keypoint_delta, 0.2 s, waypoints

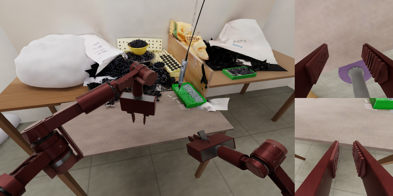R 219 575 395, -27 61 74, 94 0 34, 20. L -42 553 487, 0 100 0, 98 0 -21, 49. Base. Camera 641, 0 64 77, 100 0 0

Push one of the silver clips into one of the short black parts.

R500500500504500502496500498 L500500500496500501504500499 B510500500
